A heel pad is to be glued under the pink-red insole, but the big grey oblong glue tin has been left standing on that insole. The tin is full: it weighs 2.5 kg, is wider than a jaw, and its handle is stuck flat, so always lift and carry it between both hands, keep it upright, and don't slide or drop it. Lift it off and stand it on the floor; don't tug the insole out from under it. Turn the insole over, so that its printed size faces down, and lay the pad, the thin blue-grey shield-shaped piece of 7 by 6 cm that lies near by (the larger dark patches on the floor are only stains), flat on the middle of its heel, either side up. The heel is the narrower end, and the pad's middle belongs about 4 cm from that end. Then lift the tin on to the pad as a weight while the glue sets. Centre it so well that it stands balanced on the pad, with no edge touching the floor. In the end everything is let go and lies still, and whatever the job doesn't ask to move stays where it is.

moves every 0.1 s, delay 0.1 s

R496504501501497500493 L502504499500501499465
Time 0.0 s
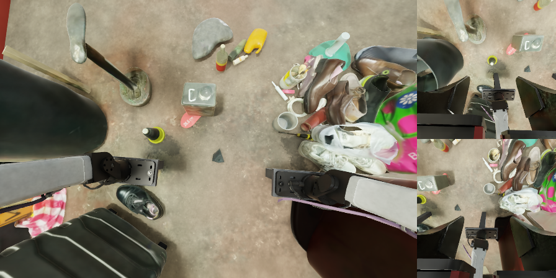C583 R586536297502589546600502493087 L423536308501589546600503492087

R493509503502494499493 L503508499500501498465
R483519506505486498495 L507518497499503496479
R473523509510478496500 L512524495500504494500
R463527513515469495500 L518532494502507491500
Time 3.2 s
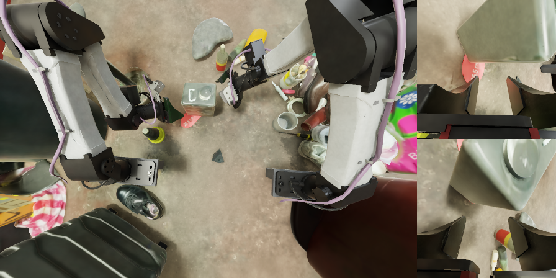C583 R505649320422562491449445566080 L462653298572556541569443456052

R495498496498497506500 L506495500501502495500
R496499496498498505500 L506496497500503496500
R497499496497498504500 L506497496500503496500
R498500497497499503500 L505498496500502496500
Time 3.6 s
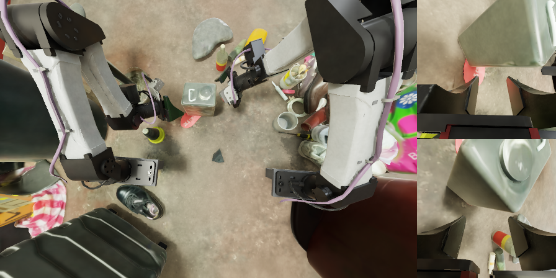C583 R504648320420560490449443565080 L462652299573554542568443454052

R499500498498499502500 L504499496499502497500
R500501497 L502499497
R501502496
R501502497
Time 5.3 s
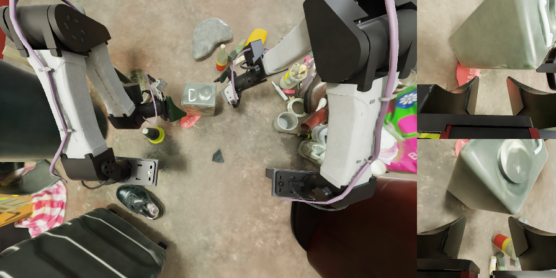C583 R502649319419557488450444566080 L467652300578551537563439451052

R480510489 L509508515500495502500
R485509492 L506509512500495502500
R485510479497498500500 L506505518503496501500
R482511466494494502500 L507501523507497500500
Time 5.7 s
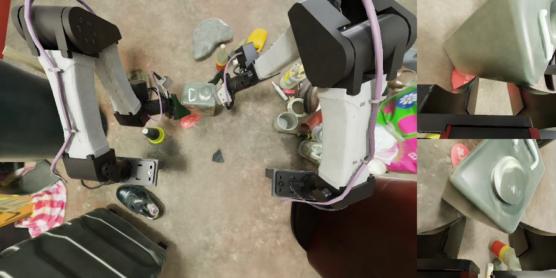C583 R497649318418556488451442565080 L470653300578552535563437454052

R472502458493490507500 L512492530511499497500
R464492452493485513500 L517483536516501494500
R454471452497482522500 L522473539520508489500
R442450454501479531500 L528462542525515485500
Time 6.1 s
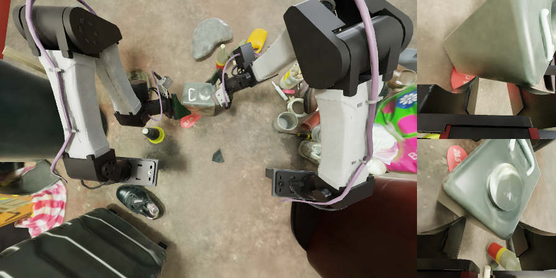C583 R495648319417555489452440564081 L470653300578552535563437454052

R441444453502478533500 L528461539525518482500
R440439454502477535500 L528461536525521481500
R439434454503475537500 L528461532527523479500
R437428454504472540500 L529461528528525478500
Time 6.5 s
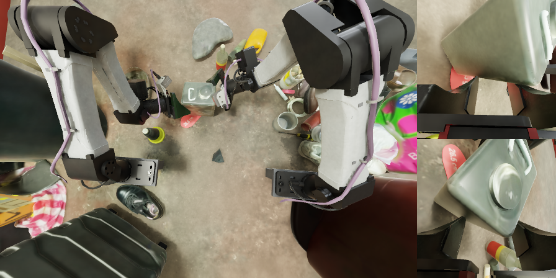C583 R495648319414551495458435563082 L470653301581549532558432455053

R438424453505469542500 L530461524529527477500
R437420453507466544500 L530462519530528475500
R438417451510463546500 L531462513531529473500
R439415450513461546500 L531463508530530472500
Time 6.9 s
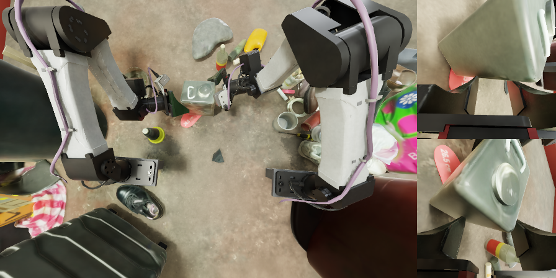C583 R496646320410544501467432565082 L469653302586542529551427454053

R440414448517459545500 L530465503530531472500
R440413446520457543500 L530466499529531472500
R500500500500500500500 L500500500500500500500
R500500500500500500500 L500500500500500500500
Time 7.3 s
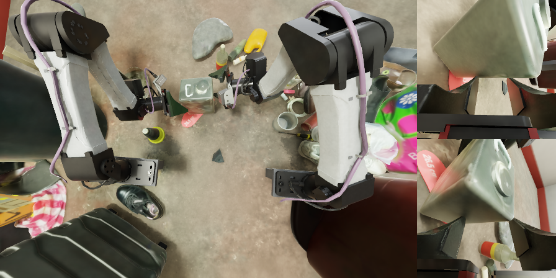C583 R495643323405529504479424561081 L468653302588538529548424456053

R495505497 L507493506504503498500
R491498499 L507493507505503498500
R491496501503499501500 L504494506504502498500
R491496501503499501500 L502494506503501498500
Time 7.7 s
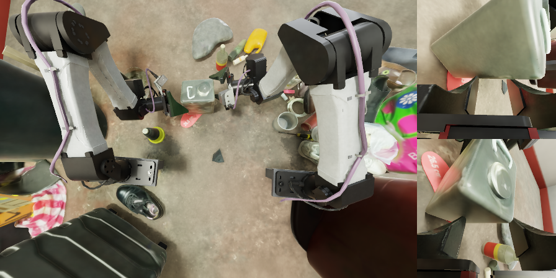C583 R496645322405532503477427564080 L469653302588538528547424455053

R490496501503499501500 L502494505503501498500
R492496501503499501493 L500494505503501498489
R494496502503499501493 L499494504503501498489
R497497504504498501495 L496494503505502498492
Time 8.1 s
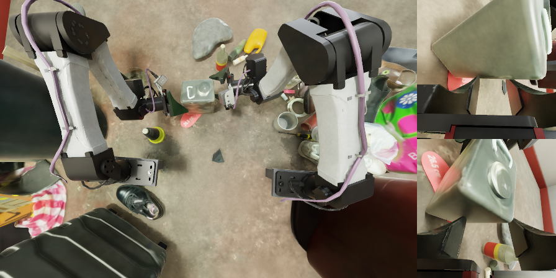C583 R496645322405532503477427564077 L468654302588539529548425455043

R500500504504496500500 L495493500506503498500
R502504505504494499500 L495493500509504499500
R504507504504492498500 L494495500510504500500
R505508501503492498500 L495498498509503501500
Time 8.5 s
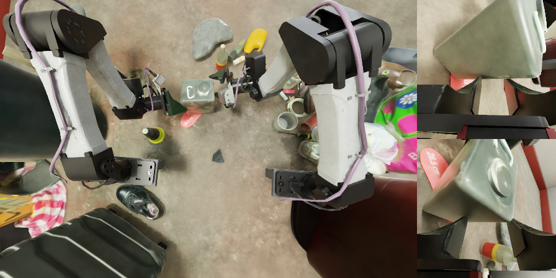C583 R495646324406533500474425561075 L467652303589536529546428448041

R506510499503492498500 L496499498509503502500
R507512496501492498500 L497499498508502502500
R507513496501493497500 L498499498509502502500
R506510495500494498500 L498498498508501502500
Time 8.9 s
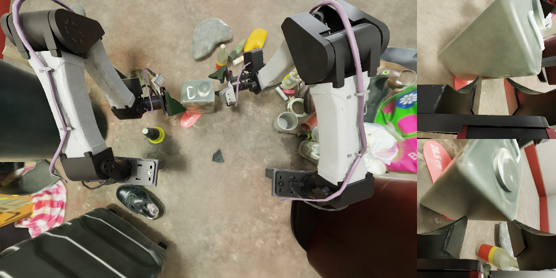C583 R496648325407536494467424557075 L467652304589535529546432443041

R505508495500495498500 L498498498508501502500
R505507496500495499500 L498499498507501502500
R505506496500496499500 L499499497506501502500
R505504497 L499500497504501502500
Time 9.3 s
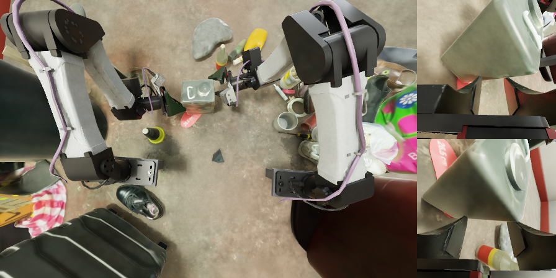C583 R496650325408538491464424554075 L467652304589535530546435439041

R505502496 L499500497503501501500
R504501497 L499500497
R504500499 L499500497
R504500499 L499500497
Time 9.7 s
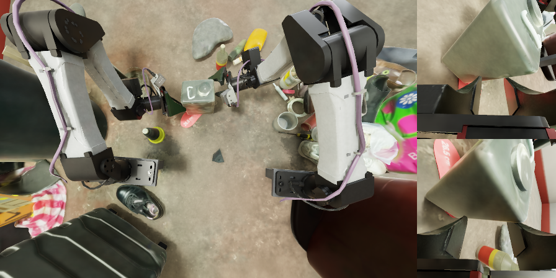C583 R496651324408539489462424553075 L467652304589535530546437437041

R503500500 L499500497
hold
hold
hold
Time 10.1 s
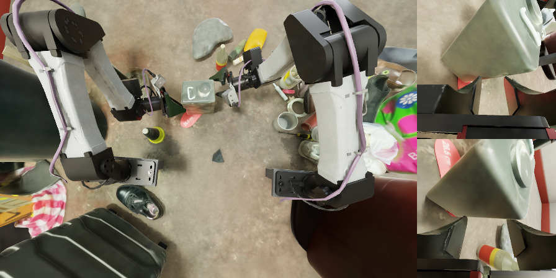C583 R497651324408538489462424553075 L467652303589535530546438436041

hold
hold
R501501498498501500500 L501505499498498501500
R502503495496502500500 L502511498496496502500
R498503494496502500500 L505511498496497502500
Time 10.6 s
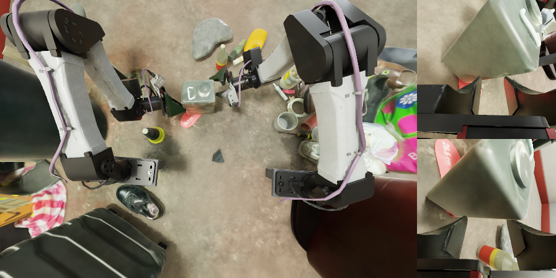C583 R497651324408538489463424554075 L467651304589534531546439435041

R495503492497502500500 L508512498495497502500
R491502489497500500500 L509511500496498502500
R489501488498499501500 L510509503497498502500
R484500483498496502500 L508507506499498502500
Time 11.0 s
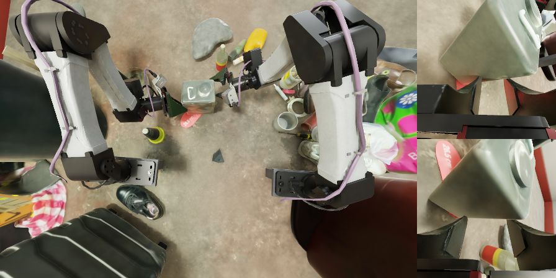C583 R497651323408537489464426557075 L469652303589535530546437437041

R481499477497494503500 L508506507500499501500
R476493471497491507500 L512501508503502499500
R469486465498487510500 L515496510506504497500
R463477461499484515500 L518489512509506495500
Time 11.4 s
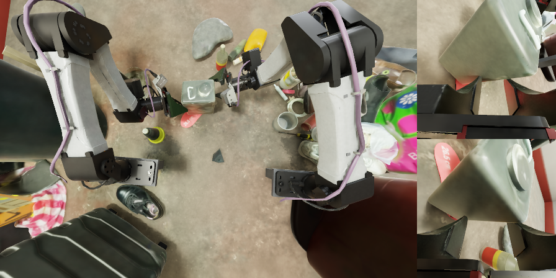C583 R496651323407536489464426557074 L469652303589535531546437438041

R457467457500480519500 L521482513511509493500
R453459454502477522500 L523476514514512491500
R449452450503474524500 L526470515517514489500
R447446447504471527500 L527465515519516487500
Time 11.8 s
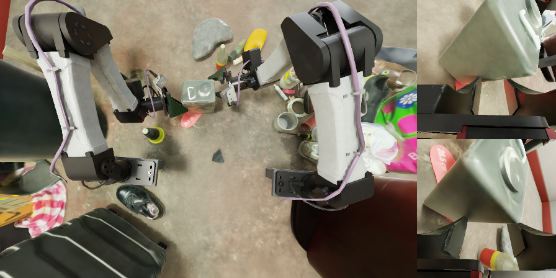C583 R495649324407534489466425557074 L469652303589535531546437438042

R444438445505469530500 L529460516521518485500
R441430443507466533500 L531455515524520484500
R438422440508464536500 L532450515526523483500
R438423440508463535500 L532450515527523483500
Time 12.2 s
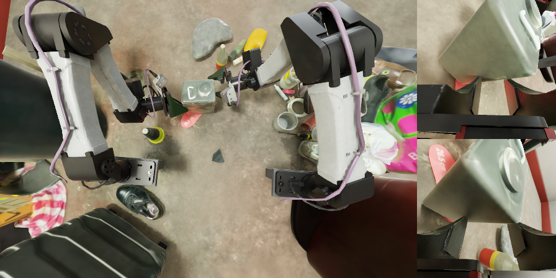C583 R495649324406533490467425557075 L469652303589535531546436439042

R439424440508463535500 L532451514527523483500
R439425439507463534500 L532451515527523483500
R439425439507463535500 L532451515527523483500
R439425439507463534500 L532451515527523483500
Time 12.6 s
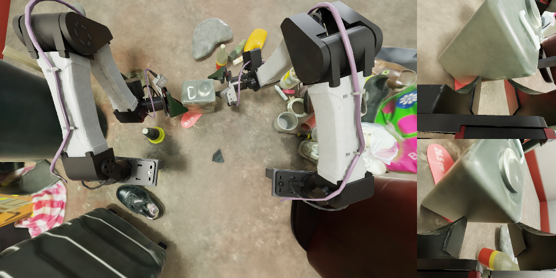C583 R495649325406533491468424556076 L469651303589535531546435439043

R439425439507463534500 L531451515528523483500
R440427436506462534500 L531452515528523484500
R440427435506462533500 L531452515529523484500
R440428435506462533500 L530453515529523484500
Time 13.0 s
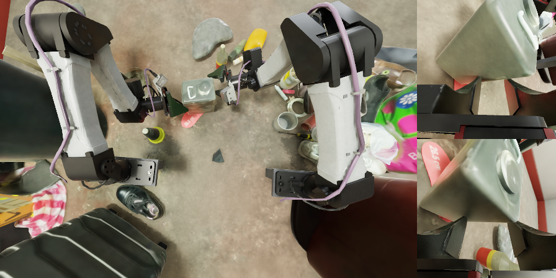C583 R495648326406532492469423555076 L469651303589534531546434440043

R441429434506462533500 L530453515529523484500
R441429433505461532500 L530453515529523484500
R441430433505461532500 L530453515529523485500
R441430433505461532500 L530453515529523485500
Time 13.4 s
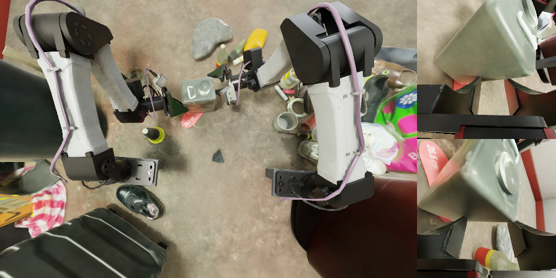C583 R495647326405532493470422555076 L469651303589534530546434440043

R441430433505461532500 L530453515529523485500
R446438441504465528500 L527459515526520486500
R452447449504470524500 L523464514523517488500
R459457459503475520500 L519470512519513490500
R466467468502481515500 L515477511515510492500
R475476477501486511500 L511483508511507494500
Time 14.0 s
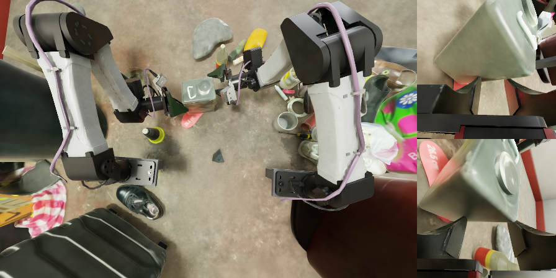C583 R495647326405532492469422554076 L469651303589534530545434440043

R483486486500492507500 L506490505507504497500
R493495494499498502500 L502496502503501499500
R503505502498503498500 L498503499499498501500
R504505503499503498500 L496503499
